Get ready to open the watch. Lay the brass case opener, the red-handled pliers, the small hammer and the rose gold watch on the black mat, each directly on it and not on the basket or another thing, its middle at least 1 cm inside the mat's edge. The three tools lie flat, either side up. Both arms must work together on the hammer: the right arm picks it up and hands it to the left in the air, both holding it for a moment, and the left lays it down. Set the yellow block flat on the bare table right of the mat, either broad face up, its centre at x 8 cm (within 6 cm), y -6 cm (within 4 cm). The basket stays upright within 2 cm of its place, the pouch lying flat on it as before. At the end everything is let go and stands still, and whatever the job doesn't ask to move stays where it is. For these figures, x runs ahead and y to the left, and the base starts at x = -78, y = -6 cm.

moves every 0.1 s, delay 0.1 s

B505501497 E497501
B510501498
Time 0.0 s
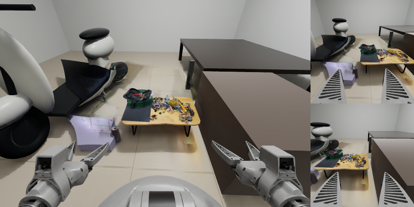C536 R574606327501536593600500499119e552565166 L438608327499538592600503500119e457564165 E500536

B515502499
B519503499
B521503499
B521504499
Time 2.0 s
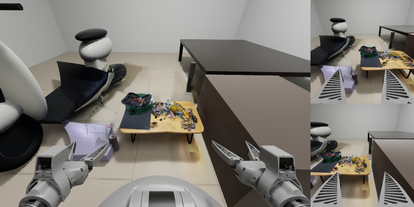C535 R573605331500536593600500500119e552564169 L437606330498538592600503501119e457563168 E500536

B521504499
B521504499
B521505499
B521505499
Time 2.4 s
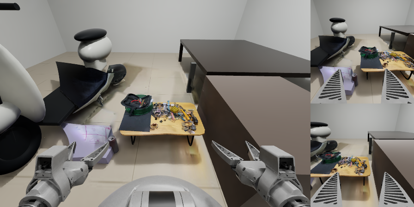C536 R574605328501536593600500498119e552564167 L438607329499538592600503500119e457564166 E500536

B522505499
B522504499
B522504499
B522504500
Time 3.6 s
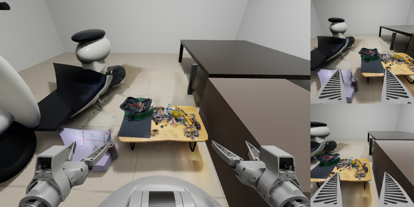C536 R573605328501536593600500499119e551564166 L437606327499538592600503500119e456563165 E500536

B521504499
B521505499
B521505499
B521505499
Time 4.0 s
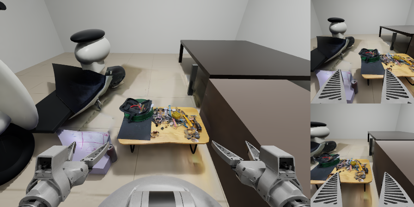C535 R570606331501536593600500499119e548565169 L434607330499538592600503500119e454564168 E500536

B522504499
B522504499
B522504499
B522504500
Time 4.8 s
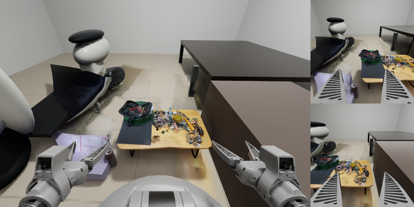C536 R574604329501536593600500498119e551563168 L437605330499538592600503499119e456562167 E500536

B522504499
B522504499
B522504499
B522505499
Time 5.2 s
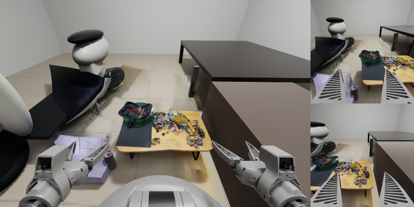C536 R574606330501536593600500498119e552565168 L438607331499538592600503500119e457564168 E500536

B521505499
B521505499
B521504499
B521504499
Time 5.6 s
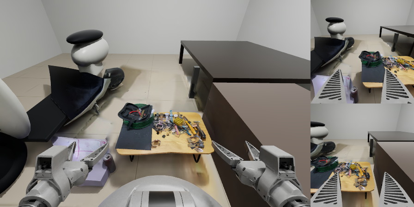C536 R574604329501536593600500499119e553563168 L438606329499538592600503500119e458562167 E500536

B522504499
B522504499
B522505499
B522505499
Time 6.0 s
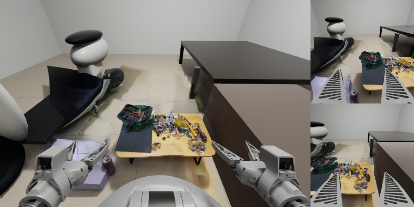C536 R576608330501536593600500499119e553567168 L439609330499538592600503500119e459566167 E500536

B521505499
B521505499
B521504499
B521504500
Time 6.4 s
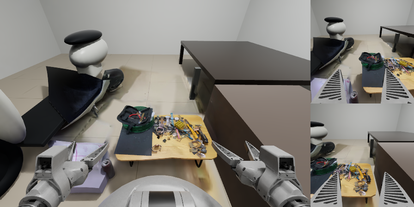C536 R575605329501536593600500499119e553564167 L439606329499538592600503500119e458563166 E500536

B522504500
B522504499
B522505499
B522505499
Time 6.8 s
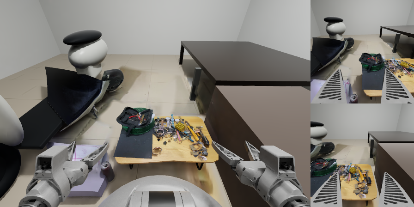C536 R573604332500536593600500500119e553563170 L437605330498538592600503501119e458562168 E500536

B521505499
B521504499
B521504499
B521504499
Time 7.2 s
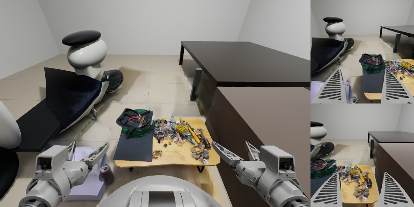C536 R575605329499536593600500501119e555564167 L438606327497538592600503502119e460563165 E500536

B521504499
B522505499
B522505499
B522505499
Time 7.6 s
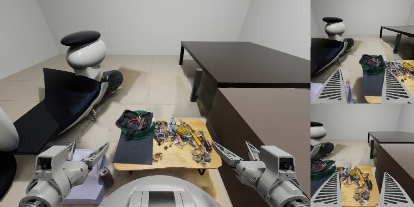C536 R568604332502536593600500498119e544563171 L432606334500538592600503499119e449563171 E500536

B522505499
B521504499
B521504499
B521504499
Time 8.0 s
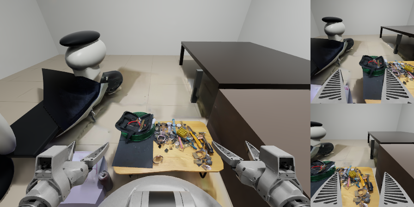C536 R573605330501536593600500499119e550564168 L437606330499538592600503500119e456563168 E500536

B516504499
B512503500
B507503500
hold
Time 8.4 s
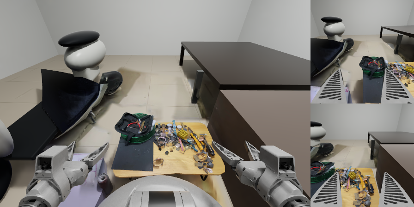C536 R575604331501536593600500499119e553563169 L438605331499538592600503500119e458562169 E500536

hold
hold
hold
R491509503497493499483 L502506512497503500481
R481520507494486498483 L505513525494507500481
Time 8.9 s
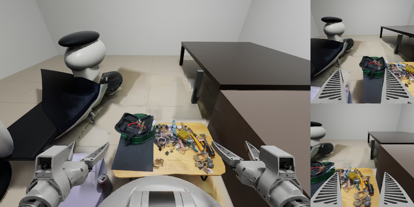C536 R574605331498538592600499503108e557567172 L438608332500541591600503499107e453568173 E500536

R472527512492480498476 L509514540493510501474e444573556
R469530514491476496484 L510515548493512501482e433572576
R468530515492475494476 L511517550492513502473
R468530515493475494483 L510517551492513502482
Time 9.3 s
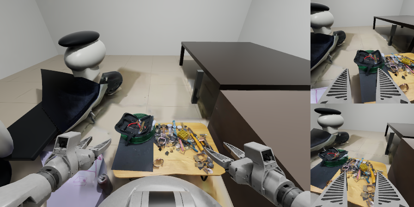C536 R562618335472551582594497534072e575581184 L442617348513553584599502483068e434590197 E500536

R469530515494476493476 L508517551492513503474
R471530515495476491484 L507518550492512503482
R471530514495475490476e558506559 L508518549491512503474
R474530515496475489483e553500564 L506519548491512504482
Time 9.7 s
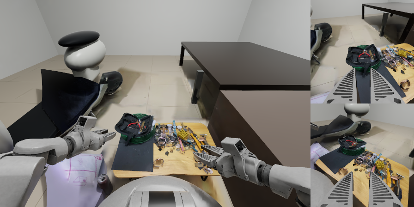C536 R549632340453561563576492564035e597588205 L446627366525564572594502465030e414595231 E500536

R474530515498475489494 L505518549491512505493
R476527518500475488500 L504518548491512505500
R478526520502476488500 L501517549492511505500
R479523523503476488500 L501515551493511505500
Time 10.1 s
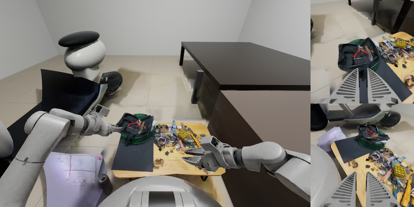C536 R536647343444572541547487588028e612588230 L450638384532576556586501449022e403585261 E500536

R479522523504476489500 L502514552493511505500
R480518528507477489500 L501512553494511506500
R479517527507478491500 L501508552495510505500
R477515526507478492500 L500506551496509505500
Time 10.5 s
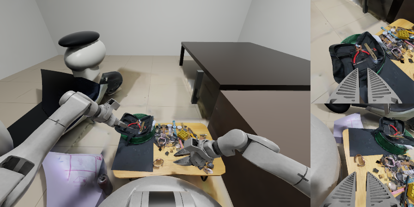C536 R526661347444580524511479597028e613588251 L453649401534585540576500435022e404571287 E500536

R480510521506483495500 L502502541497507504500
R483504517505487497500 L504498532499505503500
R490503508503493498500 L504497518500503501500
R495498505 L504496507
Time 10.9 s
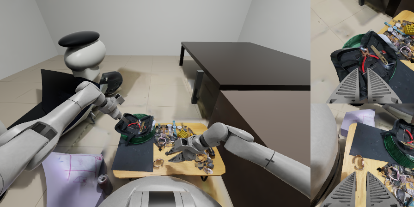C536 R521665353446582518492473596028e608589262 L453651413533588534571501430022e411561303 E500536

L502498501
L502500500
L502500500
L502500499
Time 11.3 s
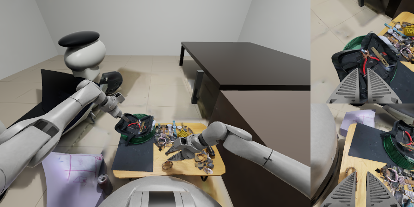C536 R520665353446582518492473596028e608589263 L453651413533588534571501429022e413560304 E500536

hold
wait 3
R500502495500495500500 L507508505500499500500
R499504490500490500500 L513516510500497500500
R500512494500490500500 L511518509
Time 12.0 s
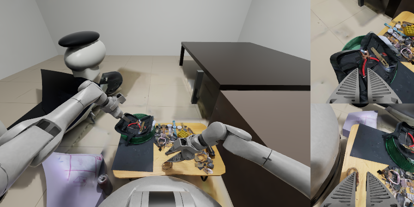C536 R519666350444582514484473595028e607590264 L456654415532588535572501430022e415560305 E500536

R500518498501492500500 L506515505
R498515500501494500500 L502511504
R498511503500497501500 L500508503
R499509505 L499506502
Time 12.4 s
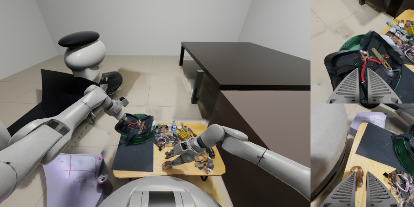C536 R520673350443582509476473593028e605590266 L458659416533588535572501431022e418562307 E500536

R499509504 L499505502
R498506503 L499505501
R498505503 L499504501
R499504503 L498504501
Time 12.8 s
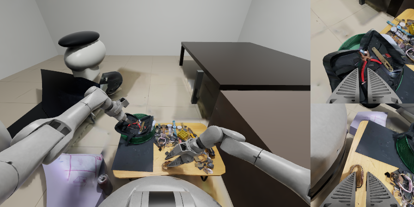C536 R519676350443582509476473593028e603591267 L458661416533588535572501431022e419562307 E500536

R499504503 L498504501
R499503503 L499503501
R499502503 L499503501
R499502503 L498503501
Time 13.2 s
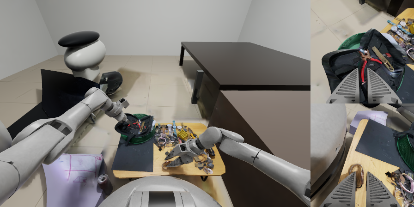C536 R519678351443582509476473593028e602592268 L458662416533588535572501431022e420562307 E500536

R499502502 L498503501
R500501502 L499502501
R500500502501500500472 L499501501500499500478
R499500502501500500472 L498501501500499500478
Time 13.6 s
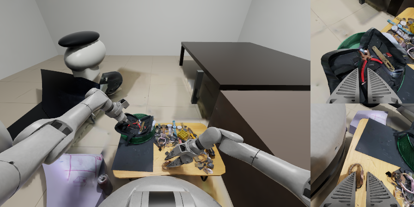C536 R519679351443582509476473593009e602592268 L458663416533588535572501431007e420562307 E500536

R499500501500500500492 L498500501500499500493
R499500501500500500492 L498500501500499500493
R500500501500500500492e504497501 L499499501500499500493
Re504497501
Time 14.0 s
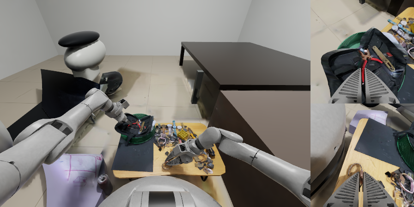C536 R518679352443581509476473593008e602592268 L458663416532588535572501431007e420562307 E500536

R502499501
hold
hold
hold
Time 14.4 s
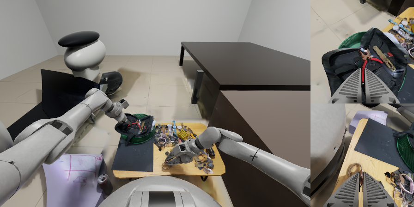C536 R519678352443582509476473593008e602591269 L457663416532588535573501431007e420562307 E500536

hold
hold
R500491499 L501488500
R500482500 L501476500
R492477510501505500493 L496470486501502500493
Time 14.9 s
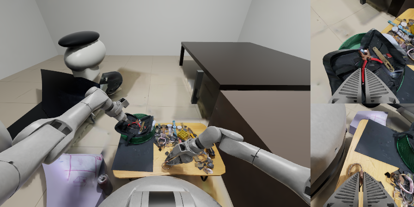C536 R519675351443582509476473593008e602591269 L458659416532588535573500432007e417563305 E500536

R482476519501509500493 L492468472502502499493
R472484525500512500493 L487488453501503499493
R467490531501514500493 L486505441501504499493
R464492532501514500493 L486513436501504499493
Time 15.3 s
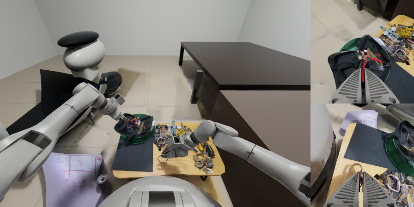C536 R510669361446582518491473596008e597593271 L454648403536585538570502429007e405567291 E500536

R463492531501514501493 L487515434500504499493
R463492533501515501493 L487515434500505499493
R464493532500515500493 L488514435501505499493
R465495531501514500493 L491527442501505499493
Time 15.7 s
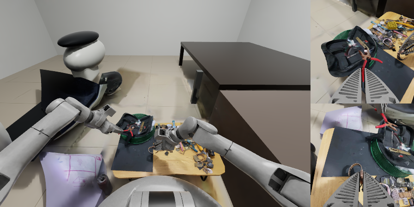C536 R496668372451582529512474596008e583596276 L448649380540583540567503426007e394573269 E500536

R466498531501513501493 L495541448500505498493
R476508519501508501493 L499550467500504498493
R486515511501504500493 L502555484500503499493
R494517504 L501545494
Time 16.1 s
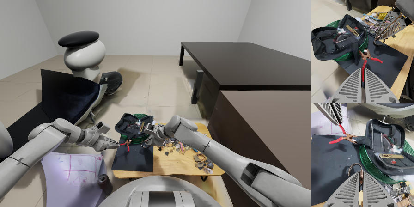C536 R487671381455582535524473593008e570598280 L447667368543581539563503423007e392576255 E500536

R497514501 L501532497
R498511500 L501522498
R498509499 L501515500
R498507499 L501510501
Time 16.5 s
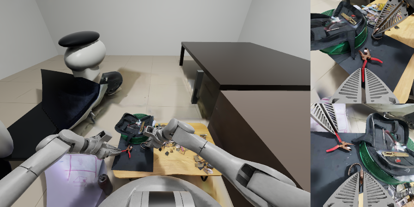C536 R487675381455582536525473593008e568598279 L447677367544581538563503423007e395580255 E500536

R498506499 L501507500
R498503499 L501504500
R498501499 L500503499
R498501499 L500502499
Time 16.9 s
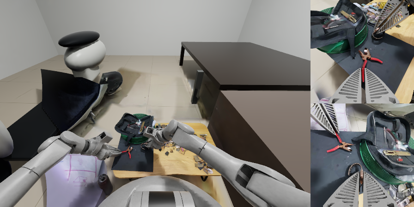C536 R487676382455582536525473593008e568598279 L447678367544581539563503423007e395580256 E500536

R498501499
R498501499
hold
L500502499
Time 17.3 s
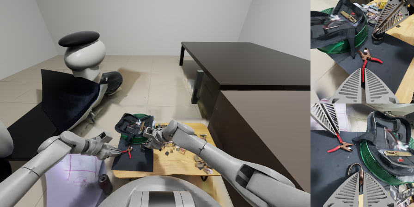C536 R487677381455582536525473593008e568598279 L447678368544581539563503422007e395580256 E500536

hold
hold
hold
hold
R500500500500500500520 L500500499500500500515
